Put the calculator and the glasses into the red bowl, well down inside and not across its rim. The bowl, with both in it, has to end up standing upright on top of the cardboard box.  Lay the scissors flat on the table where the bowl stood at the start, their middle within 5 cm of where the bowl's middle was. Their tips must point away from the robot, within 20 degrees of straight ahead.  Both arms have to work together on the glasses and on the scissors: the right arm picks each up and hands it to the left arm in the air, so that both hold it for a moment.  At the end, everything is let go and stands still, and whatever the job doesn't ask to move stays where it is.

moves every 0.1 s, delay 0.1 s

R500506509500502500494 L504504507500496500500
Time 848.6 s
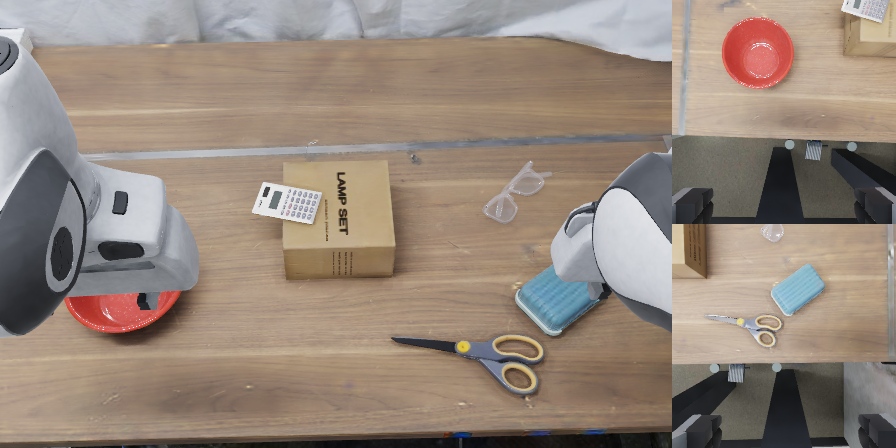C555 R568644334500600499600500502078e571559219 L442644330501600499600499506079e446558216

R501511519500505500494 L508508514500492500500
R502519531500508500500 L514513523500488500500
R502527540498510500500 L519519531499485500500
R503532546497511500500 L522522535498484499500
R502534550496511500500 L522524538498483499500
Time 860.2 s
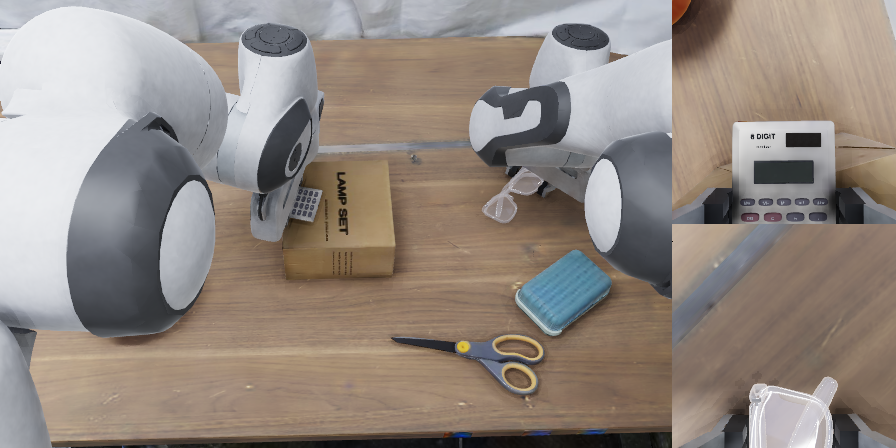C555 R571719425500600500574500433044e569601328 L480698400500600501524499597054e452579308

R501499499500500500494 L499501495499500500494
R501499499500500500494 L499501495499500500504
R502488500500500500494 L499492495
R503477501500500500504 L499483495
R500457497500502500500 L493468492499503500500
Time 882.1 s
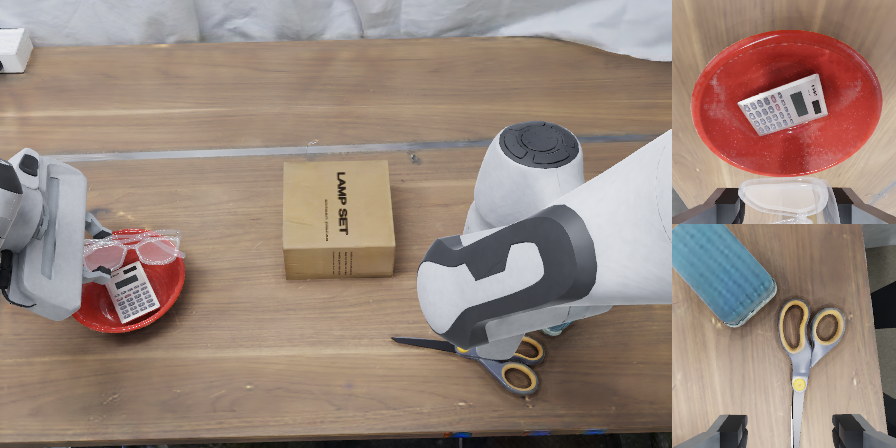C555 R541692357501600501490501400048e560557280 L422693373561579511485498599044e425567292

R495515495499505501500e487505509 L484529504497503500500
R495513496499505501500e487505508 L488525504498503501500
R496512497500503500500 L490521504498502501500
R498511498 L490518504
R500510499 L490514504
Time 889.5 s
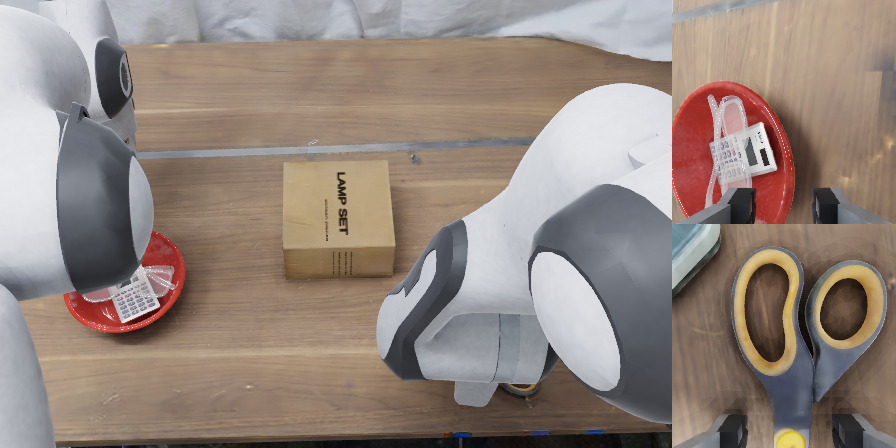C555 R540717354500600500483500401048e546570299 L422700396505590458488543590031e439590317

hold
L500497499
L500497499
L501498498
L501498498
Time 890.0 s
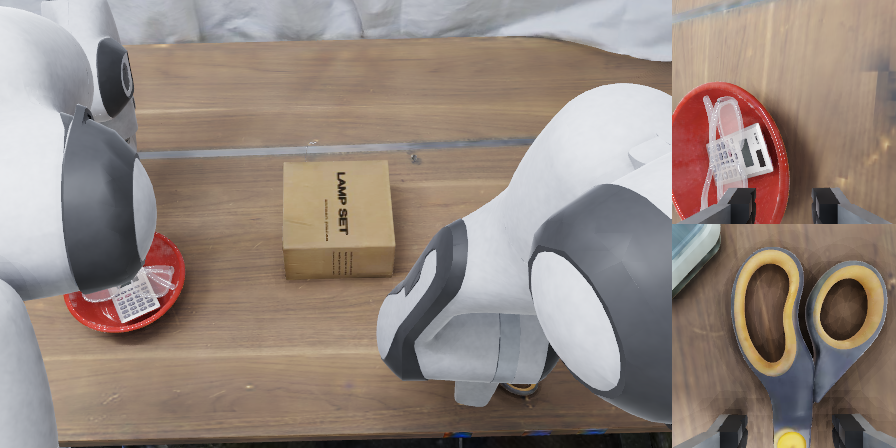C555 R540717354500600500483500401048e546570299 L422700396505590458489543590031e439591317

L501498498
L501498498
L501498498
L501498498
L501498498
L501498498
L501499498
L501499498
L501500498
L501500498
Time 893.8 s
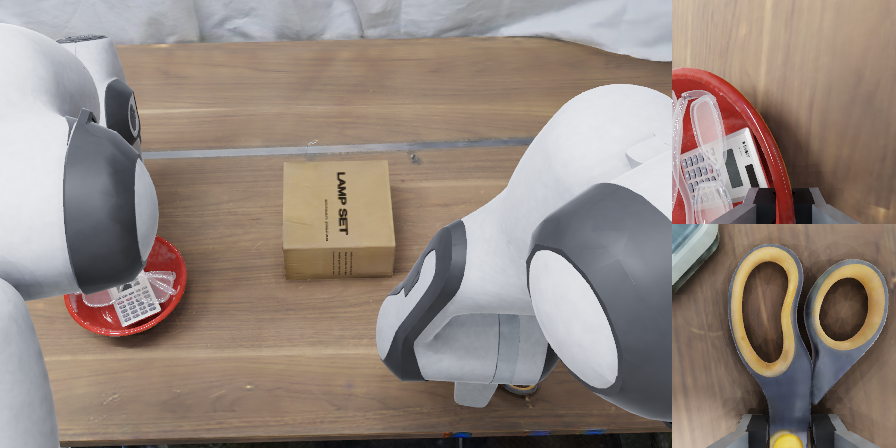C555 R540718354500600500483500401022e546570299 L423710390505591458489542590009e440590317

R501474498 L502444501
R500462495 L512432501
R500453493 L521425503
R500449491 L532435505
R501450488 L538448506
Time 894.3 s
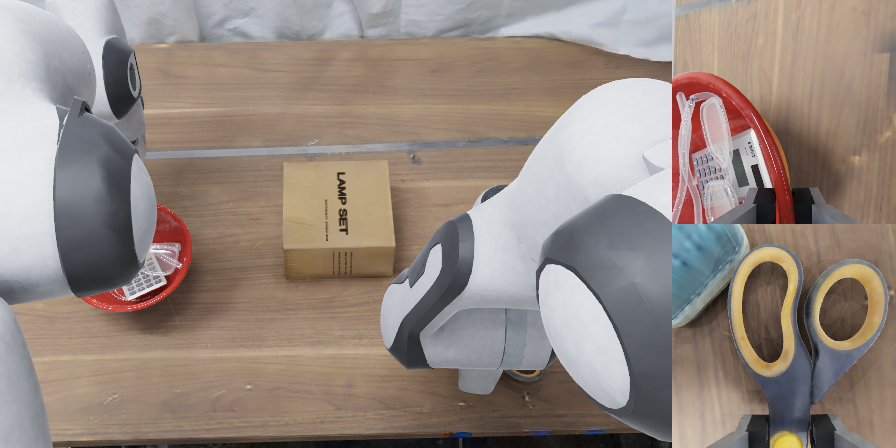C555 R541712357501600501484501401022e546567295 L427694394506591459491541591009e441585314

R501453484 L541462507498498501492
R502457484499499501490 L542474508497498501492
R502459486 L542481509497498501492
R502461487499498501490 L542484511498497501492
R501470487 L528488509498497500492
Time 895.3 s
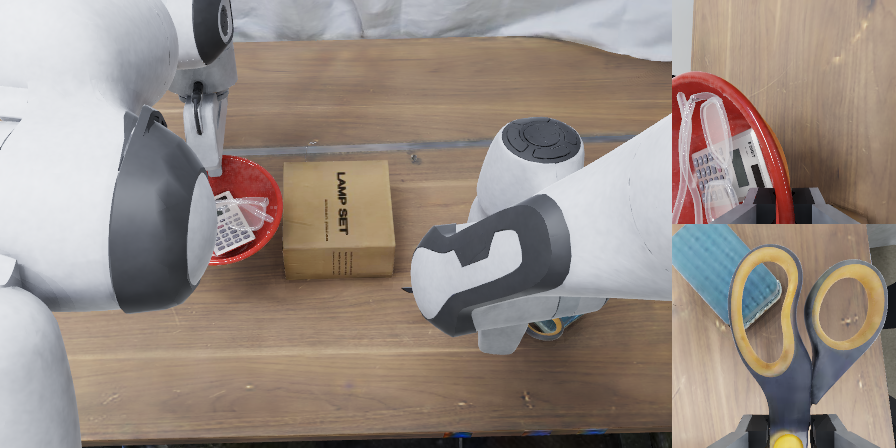C555 R542690359500600501491501400022e558557280 L459683403505591460491541591009e451587314

R502470500499496500490 L532488513498498501492
R503469503499495500490 L537487515498497501492
R503474500499496500490 L528488511497497501492
R504473501499495500490 L530488512497498501492
R505473501499494499490 L532488513497498501492
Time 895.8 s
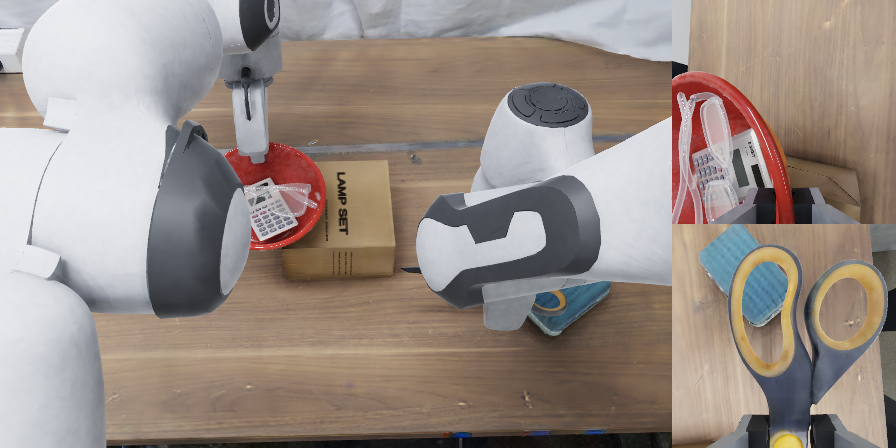C555 R541683363499600501495501400022e561556277 L472682407505591459491541591009e456592317

R506470503499493499490 L537487516498497501492
R506475500499494499490 L528487513498497501492
R507474501499494500490 L530489514498497501492
R508474501499494500490 L531490514498498501492
R508474501499495499490 L530491514498498500492
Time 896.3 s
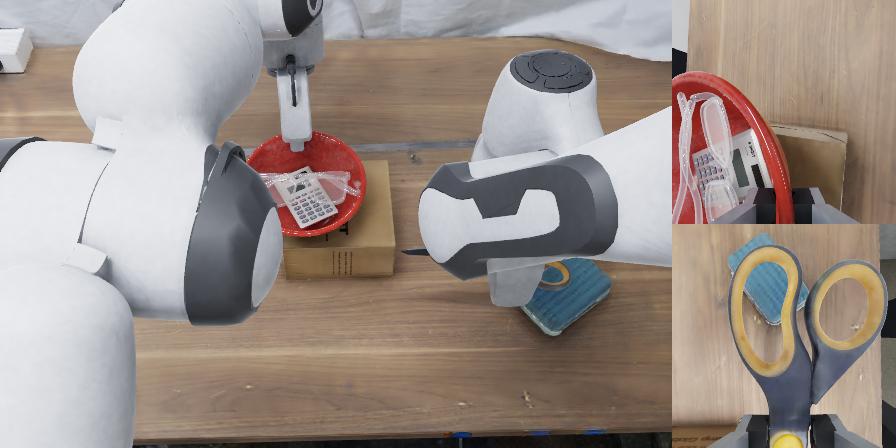C555 R541677367499600501502501400022e562555275 L484681411505591459491541591009e460599320

R508473501499495499490 L526499513
R508474500499495499490 L520506511499497501492
R508476499499495499490 L513508509499497501492
R509479498499496499490 L506508506498497501492
R509481497499496499490 L502504504498497500492
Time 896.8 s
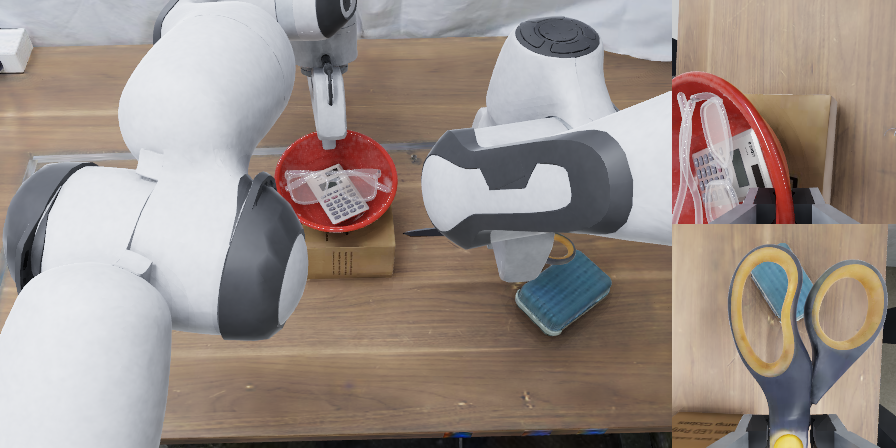C555 R541671371499600501508501400022e563555274 L494685415504591459491541591009e464610324

R509483495499497499490 L499501503498497500492
R508484494499497499490 L498499501499497500492
R508485493 L498500501498497500492
R508485493 L497502500498497500492
R508486493 L497504500499497501492
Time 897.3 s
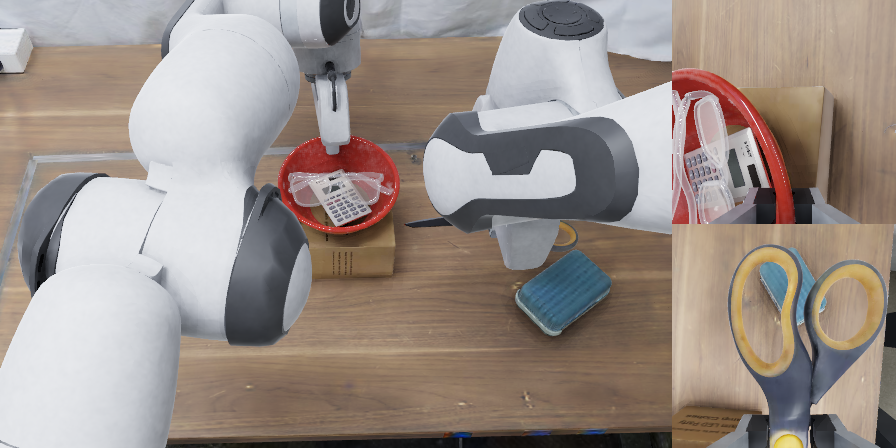C555 R541669372499600501511501401022e564555274 L495688416504591459491541591009e464614325

R508486492 L497505500498497501492
R508487491 L497504500499497501492
R508488491 L498504500499497501492
R509489490 L498503499498497501492
R509489490 L498503499498497501492
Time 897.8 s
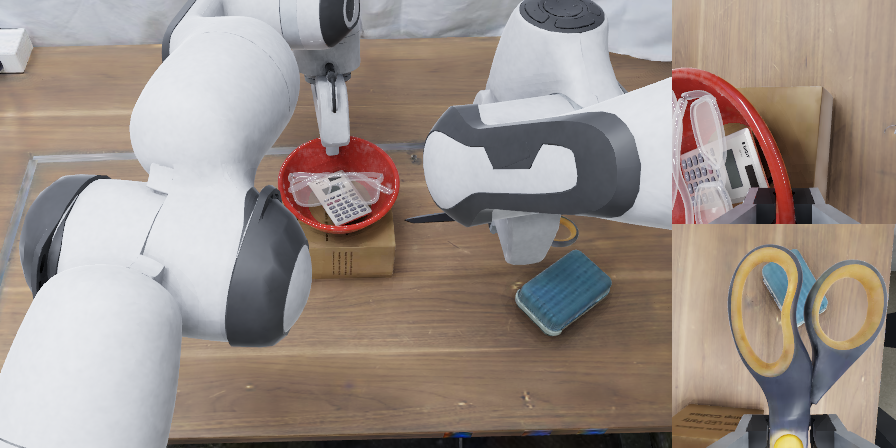C555 R542668373499600501512501401022e564555274 L494689416504591459491541591009e464615325

R507490491 L498503499498497501492
R503493492 L498503499498497501492
R500497493 L497502499498497501492
R498502494 L497502499498497501492
R498504496 L497502499498497501492
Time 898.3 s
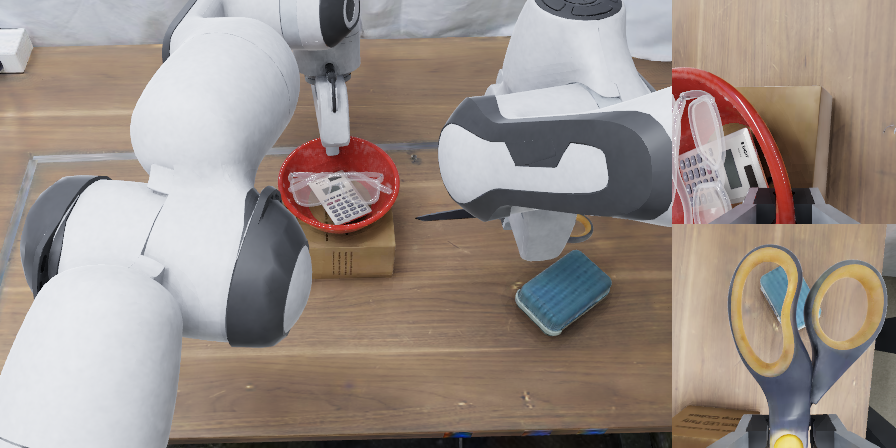C555 R544664371499600500513500401022e567554271 L494689416505591459491541591009e464616325

R498504499 L497502499498497501492
R498503501 L497502499498497501492
R499501503 L497502499498497501492
R500501504 L497502499498497501492
R500501504 L497502499498497501492
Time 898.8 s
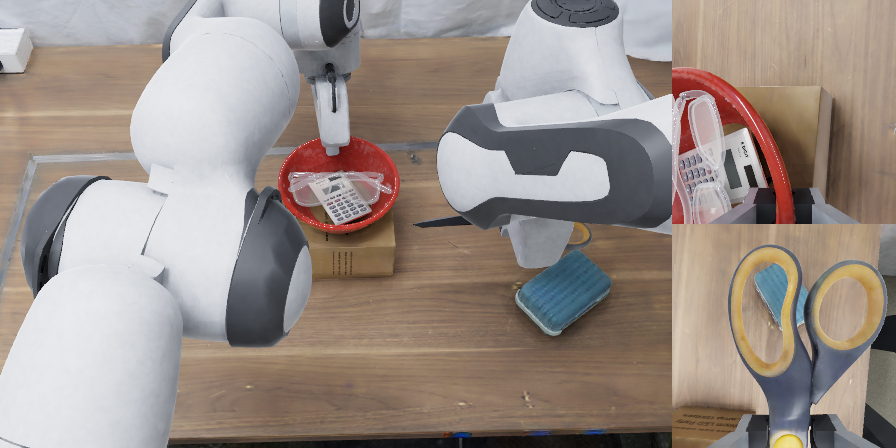C555 R543665370500600500512500401022e567554270 L494689416505591459491541591009e464616325

R501501503 L497502499498497501492
R500501502 L497502499498497501492
R500502502 L497502499498497501492
R500502501 L497502499498497501492
R500502501 L497502499498497501492
R500502501 L497502499498497501492
R500502501 L497502499498497501492
R500502501 L497502498498497501492
R500502501 L497502498498497501492
R500502501 L497502498498497501492
R500501501 L497502498498497501492
R500501501 L497502498498497501492
L497502498498497501492
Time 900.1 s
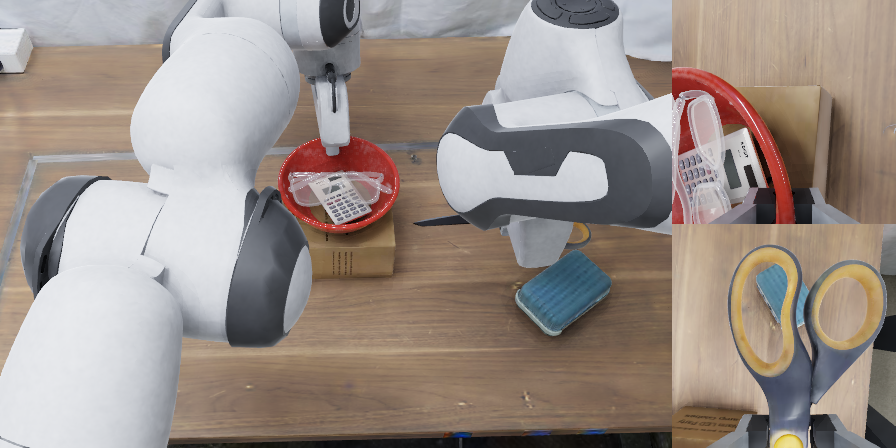C555 R543665370500600500512500401022e567554271 L494689416505591459491541591009e464616325

L497502498498497501492
L497502498498497501492
L497502498498497501492
L497502498498497501522
L497502498498497501522
L497502498498497501521
L498499499
L498494501
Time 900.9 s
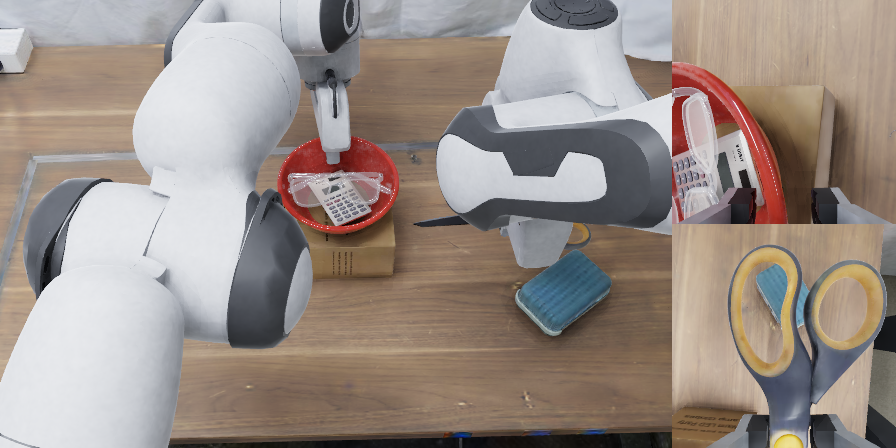C555 R544666370500600500512500401022e567554271 L494692416504590458490543590031e464617325

L498491502
L499491502
L499482504502500499500
L500474505503500500500
L500454506506500500500
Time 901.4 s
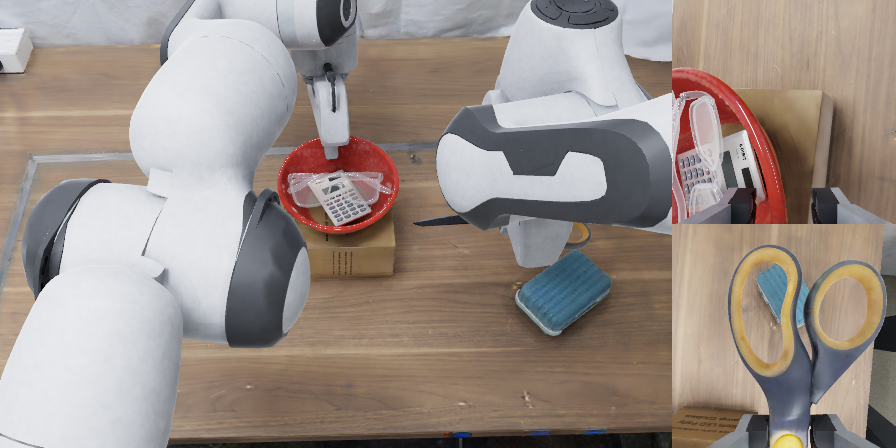C555 R543665371500600501512501401022e567554271 L494688417505591459488541590031e463615325

L500437507509500500500
L504433496511499496525
L504447489509498495525
L508454473510497491515
L511471458510496487500
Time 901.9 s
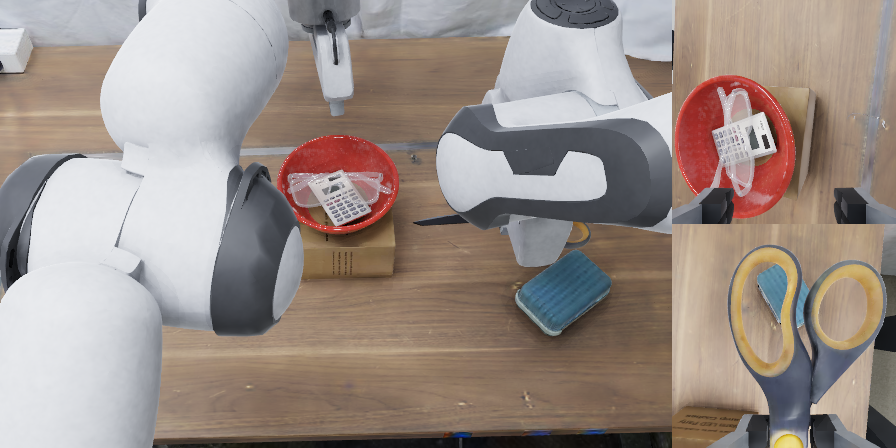C555 R543665371500600501512501401022e567554271 L496666421512595471488530595057e462601320

L514482446510496484500
L509490443507497486500
L506495437507498485500
L506497437508498484500
L503499443508499486500
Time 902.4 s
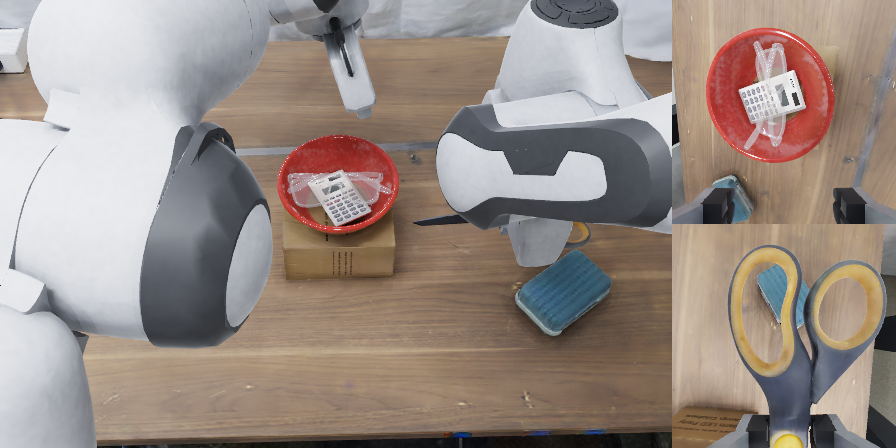C555 R543665371500600501512501401022e567554271 L505660409534593483487522597056e459579306

L503499441509499486500
L505498440510499485500
L504498446510499486500
L504498443511499486500
L504498442511499486500
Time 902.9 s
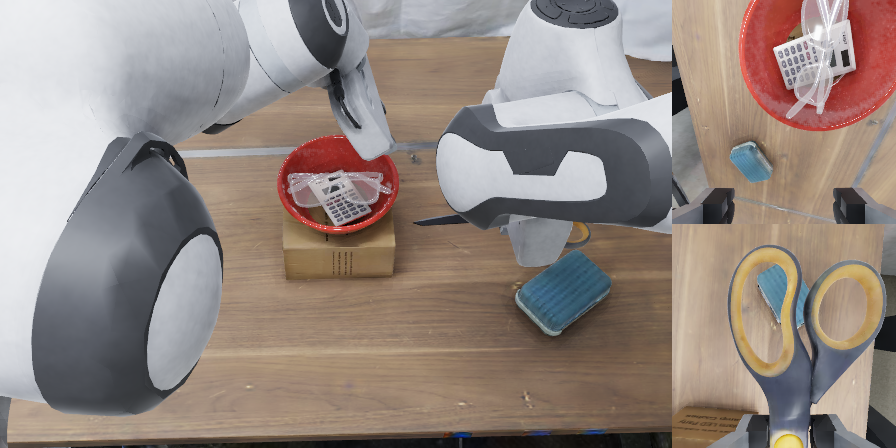C555 R543665371500600501512501401022e567554271 L512658396552585492487517598056e456567294

L502499447511499488500
L502500445511499488500
L503499444511499487500
L501500449511499489500
L506507452510499492500
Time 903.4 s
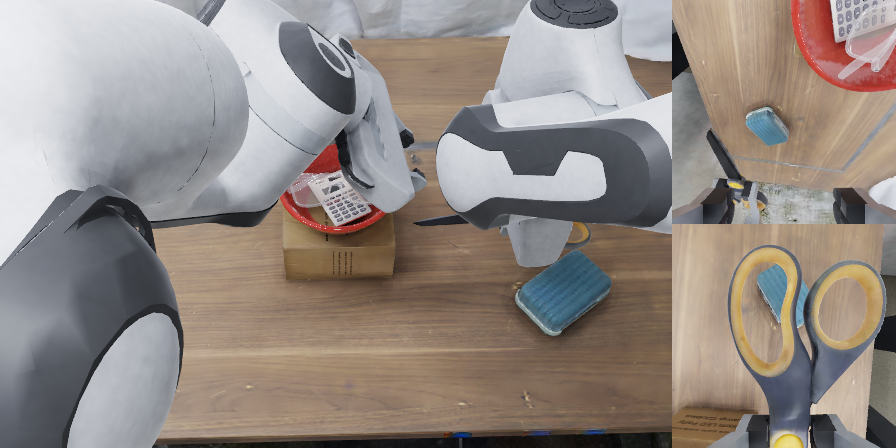C555 R543665371500600501512501401022e567554271 L519656382571570502488509599056e455561283

L509512457509499493500
L510515463508499495500
L510519472507500499500
L507521480505500502500
L506520486504500504500
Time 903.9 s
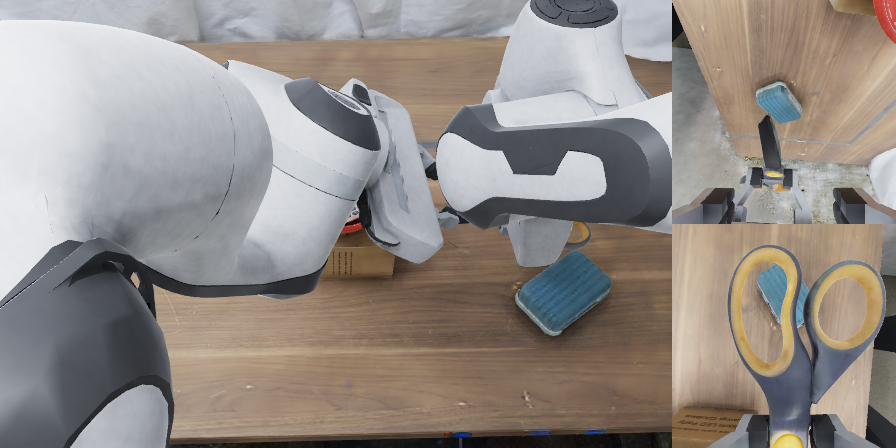C555 R543665371500600500512500401022e567554271 L528657371580559508488504599056e455558279

L504521490504500504500
L503522492503500504500
L500520494503500504500
L500519495503500504500
L501518497503500504500
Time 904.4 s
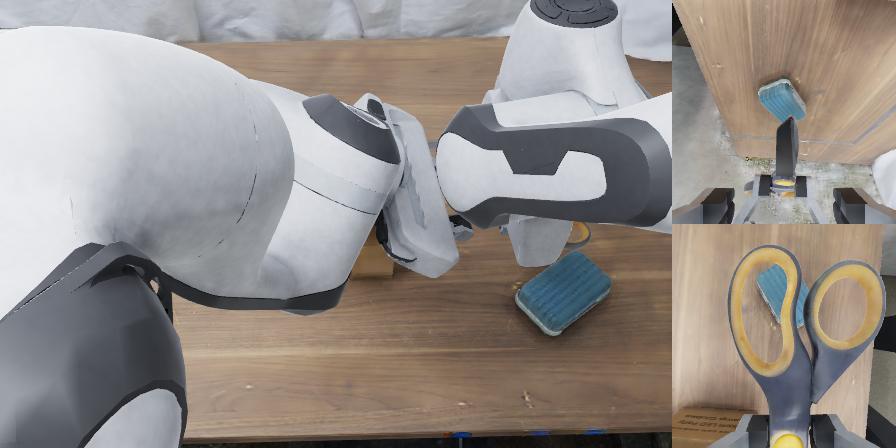C555 R543665371500600500512500401022e567554271 L531660369580559508487504599056e457559280

L503518498504500504500
L504518498504500504500
L503518498503501504500
L500517497503501504500
L498515498503500504500
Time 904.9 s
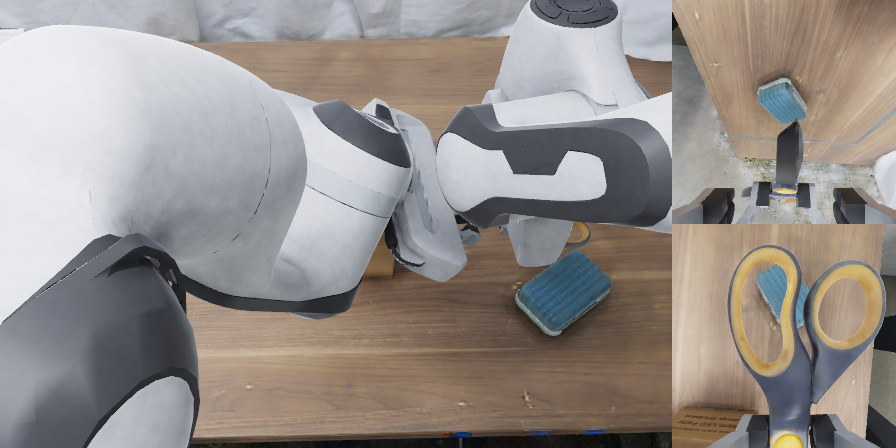C555 R543665371500600500512500401022e567554271 L534662370580559508488504599056e457560281

L496513497503500504500
L496512497504500504500
L496512497504500504500
L496512496504500504500
L496511495502501504500
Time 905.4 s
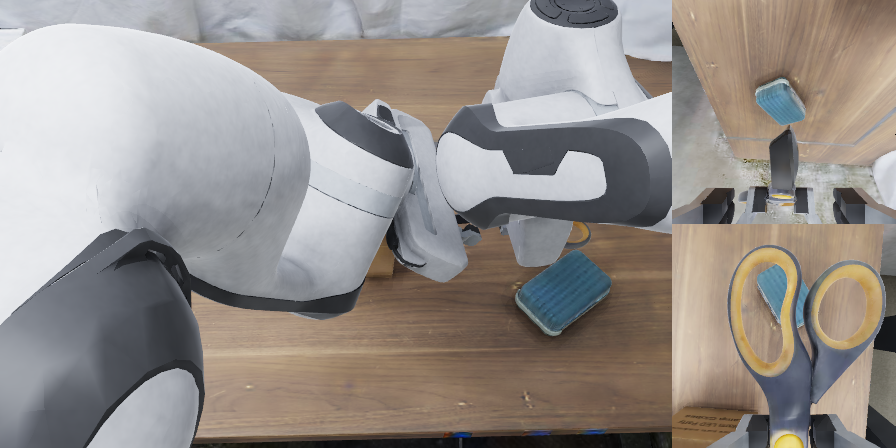C555 R543665371500600500512500401022e567554271 L534663370580559509487502599056e458560282

L496509495501501503500
L496505496
L496502497
L497499498
L498498499
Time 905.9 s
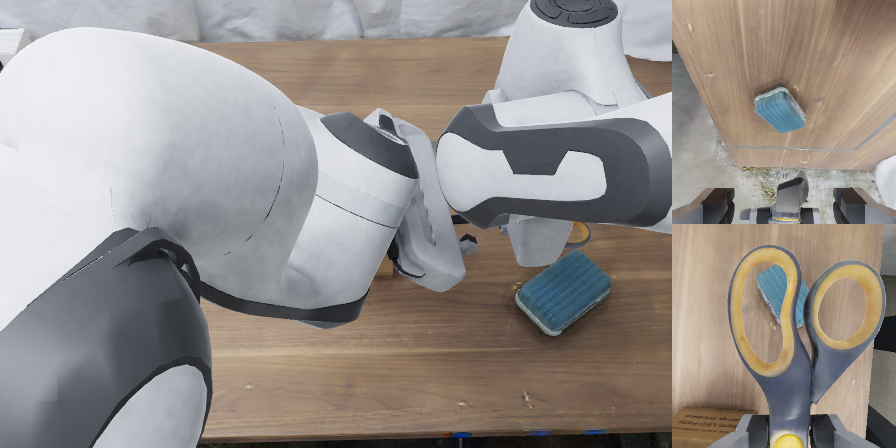C555 R543665371500600500512500401022e567554271 L533666369578561510488500599056e458561283

L498498499
L498497499
L498497499
L498497499
L498497499
L498497499
L499498498
L499498498
L499499498
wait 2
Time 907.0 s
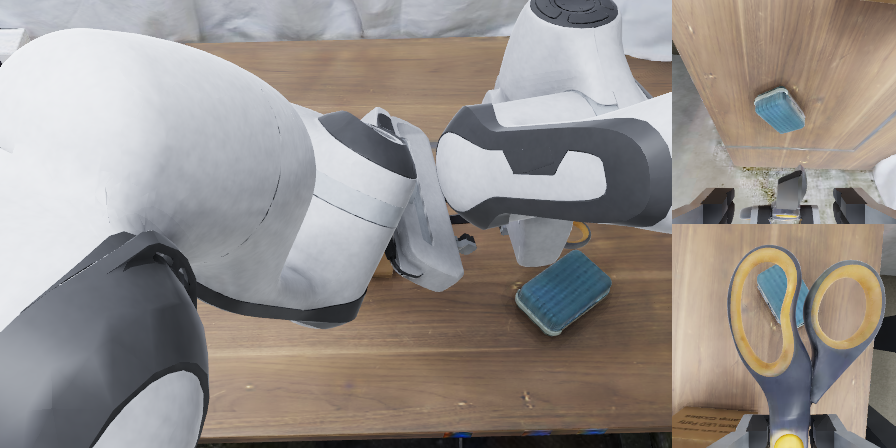C555 R543665371500600500512500401022e567554271 L533665369578562510488500599056e458560282

hold
hold
L501500500499500500493
L501500500499500500493
L501500500499500500486
L501500500500500499486
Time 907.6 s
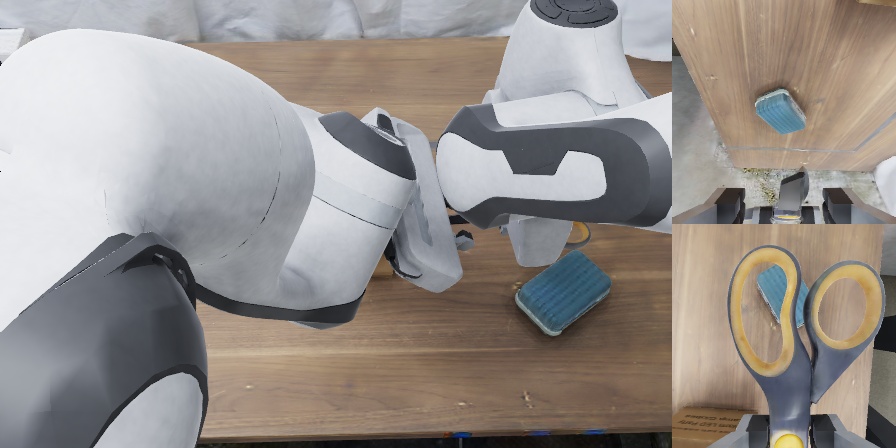C555 R543665371500600500512500401022e567554271 L532665369578562509488500599043e458560282

L501500500500500499486
L501500501500500499487
L501500501500499500486
L501500500500500500490
R500499502 L502501500500500500491
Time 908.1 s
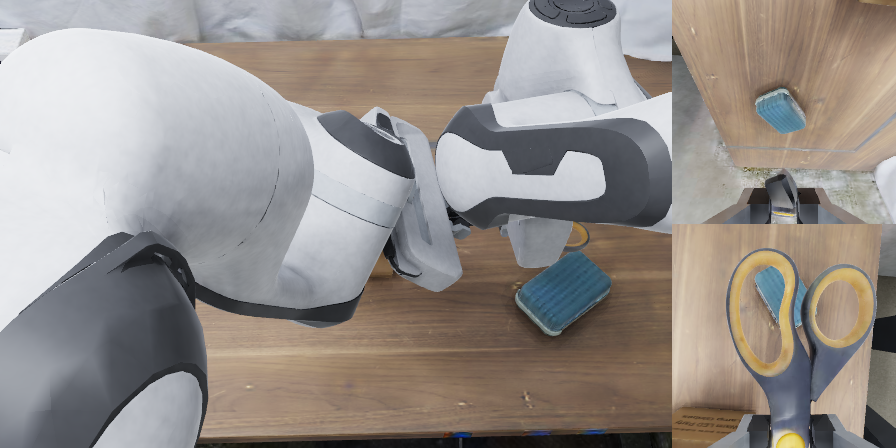C555 R543665370500600500512500401021e566554271 L532665369578562509488500599014e458560282

R500499502 L502501500500500500495
R500499502 L502501500500500500495
R500499502 L502501500500500500495
R500499502 L501501500
R500499502 L501501500
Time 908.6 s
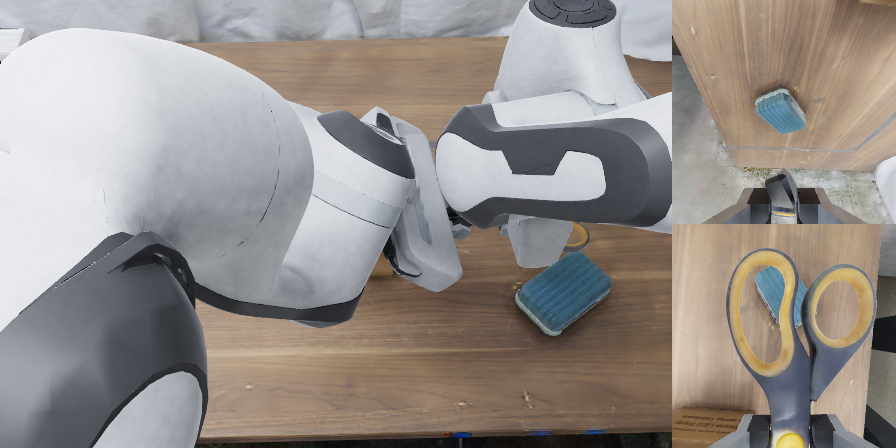C555 R543665370500600500512500401021e566554271 L532665369578562509488500599014e458560282

R500499502 L501501500
R500499502 L502500500
R500499502 L502500500
R500499502 L502501500
R500499502 L502501500
R501499502500499500529 L502501499
R501500502500499500529
R501500500500499500522
R501503496 L498500502
R501505494 L496500504
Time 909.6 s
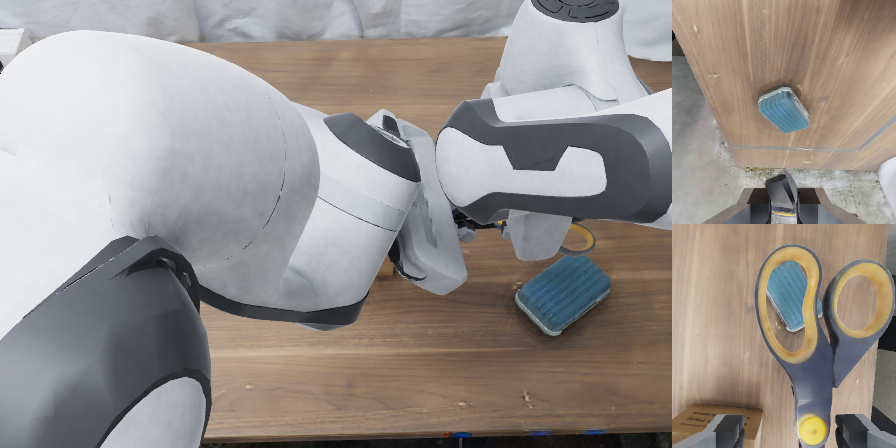C555 R543664372499600502512502401051e566554271 L534665368578562508489500599014e458560282

R501505494 L496500505
R501504494 L496500504
R501503495 L497500504
R501501495 L498500503
R503491497
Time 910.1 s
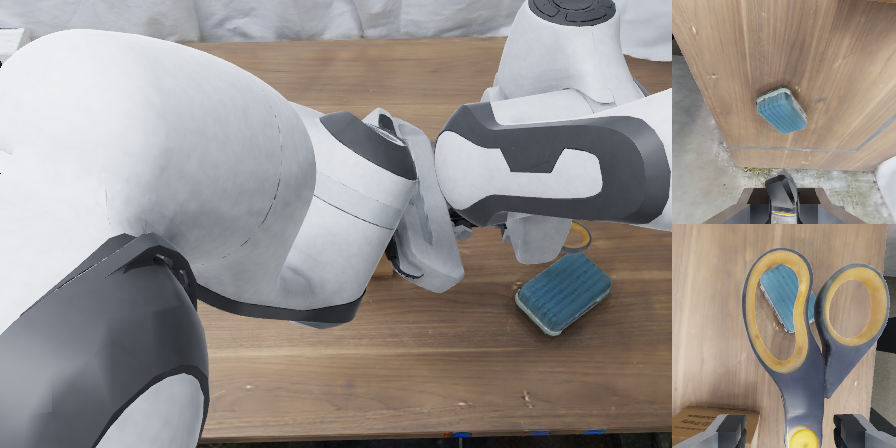C555 R543665371500600501513501401050e566554271 L533665369578562509488500599014e458560282

R506481498
R514469498
R522457498
R523455497
R531460494 L495500499500503500490
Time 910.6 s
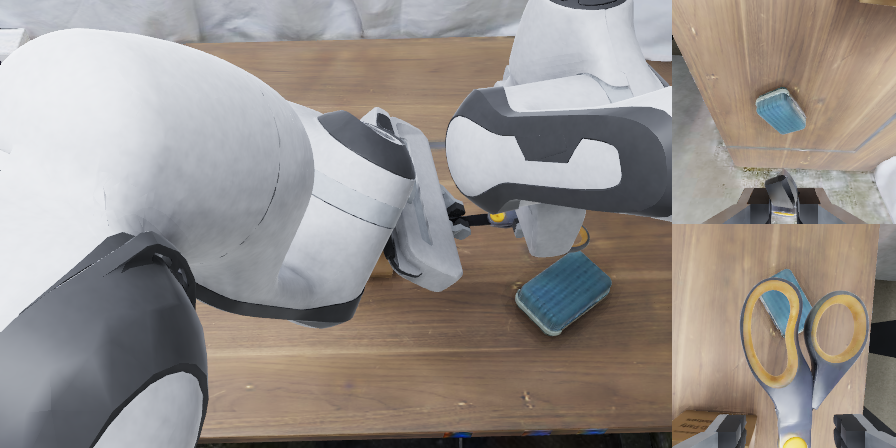C555 R547661371501600499513499401050e568554269 L532665369578562509488500599014e458560282

R538467491 L488500498500506500490
R540474490 L484500498500508500490
R543479488 L470500496500514500490
R543483487 L458501494500519500490
R534486487 L459500493500518499490
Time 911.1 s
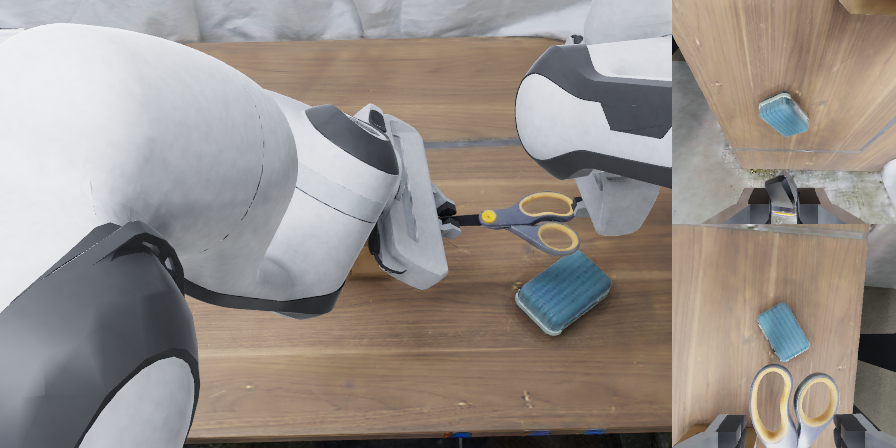C555 R561652371500600499512499401050e575553263 L528666369578562504495501600014e456560283

R529488487 L455500494500519499490
R526488487 L454500493501521500490
R521489488 L461500493501519500490
R517490489 L459500498501520500490
R514490489 L458500502501522499490
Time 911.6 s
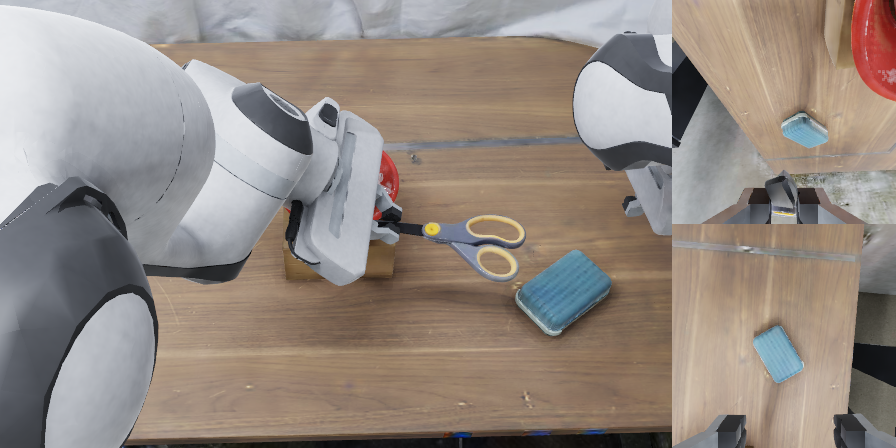C555 R573650369500600499512499401050e578552260 L512667368577562487517501599014e451561284

R510491490 L463501504500520499490
R506492491 L461504508500521499490
R503492491 L459508510499522499490
R501493492 L464508510499521499490
R501493492 L461509512499521499490
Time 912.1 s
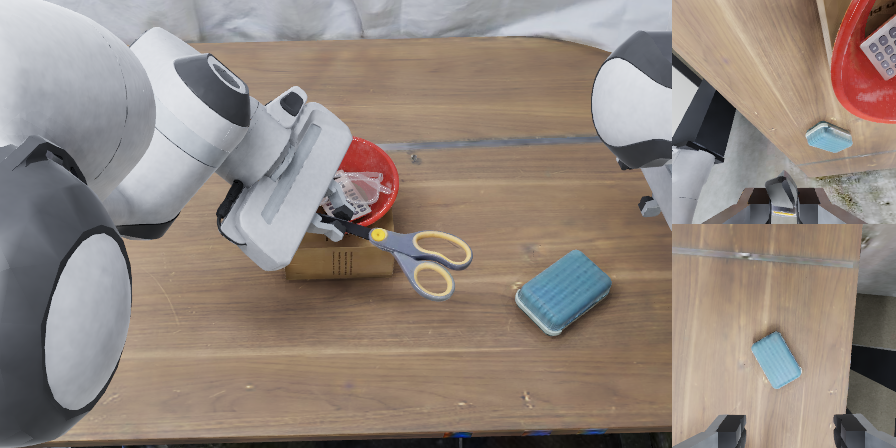C555 R576649369500600499512499401050e579553259 L497667369572562470539500592014e447563289

R501493492 L457509513499522499490
R501493492 L461507511499521500490
R500493493 L458507512499521500490
R500495494 L456507512499522500490
R500497496 L461506510498521500490
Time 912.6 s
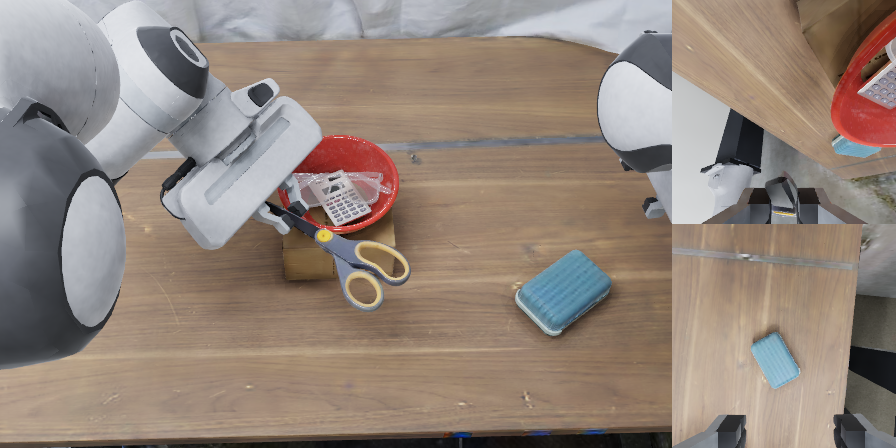C555 R576648367500600500514500401050e580553257 L483670372563563454559499580014e444569298

L458506511498521500490
L455507512498522500490
R499502503 L458506511498520500490
R499502503 L456506512498521500490
R499502503 L453506512498523500490
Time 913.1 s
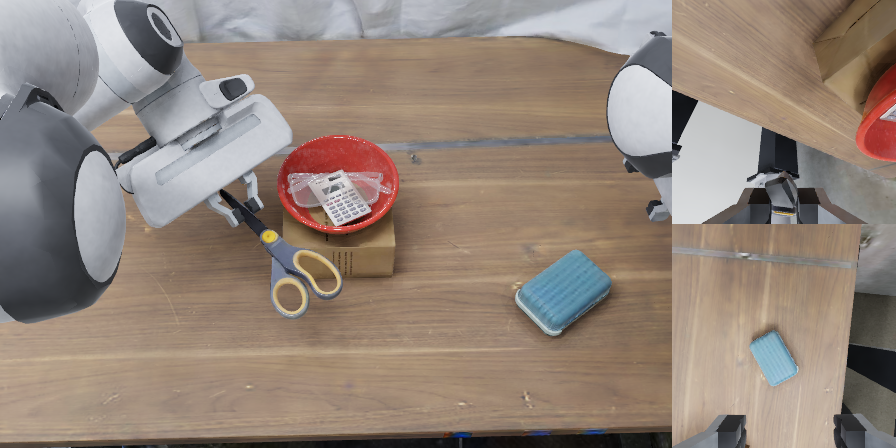C555 R576647366499600501514501401050e582553254 L469672375551563441577499564014e440576306

R499502503 L457505511498521500490
R499502503 L455505512498521500490
R499502503 L453505513498522500490
R499502503 L457504511498520501490
R500502503 L455504512498520501490
